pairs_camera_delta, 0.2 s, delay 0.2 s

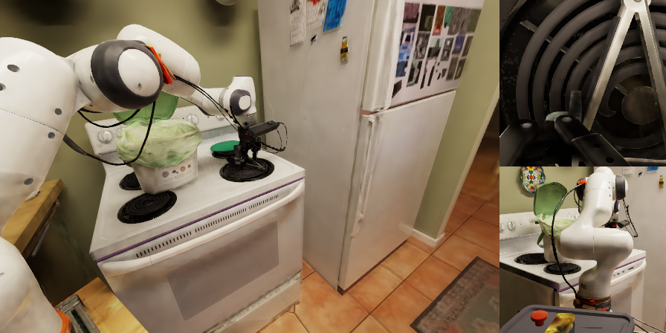R 0 -19 888, 8 90 43, -70 36 -62, 64. Camera 383, -9 -90 -43

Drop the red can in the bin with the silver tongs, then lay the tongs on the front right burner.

position x=-1 y=+0 z=+1 rotation rx=+0.0 ry=-0.1 rz=-0.1 grip=-1
